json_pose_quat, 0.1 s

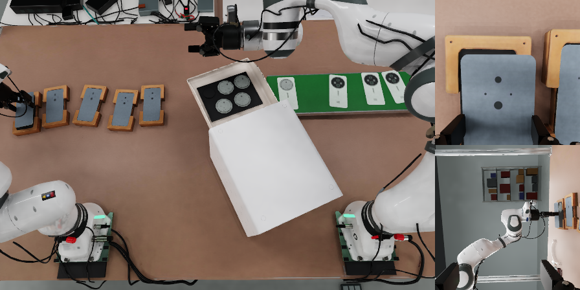R 524 111 399, -2 100 0, 0 0 -100, 89. L 477 862 61, 2 -2 -100, 20 -98 2, 73. Camera -76 3 1047, 35 2 -94, -1 -100 -2
{"right": {"position": [0.524, 0.111, 0.399], "rotation": [0.706, -0.708, -0.006, 0.005], "gripper": 0.089}, "left": {"position": [0.477, 0.862, 0.061], "rotation": [0.011, 0.995, 0.100, 0.010], "gripper": 0.073}}

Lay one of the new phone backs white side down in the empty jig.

{"right": {"position": [0.524, 0.111, 0.400], "rotation": [0.706, -0.708, -0.005, 0.005]}, "left": {"position": [0.477, 0.877, 0.043], "rotation": [-0.004, 0.995, 0.096, -0.002], "gripper": 0.062}}
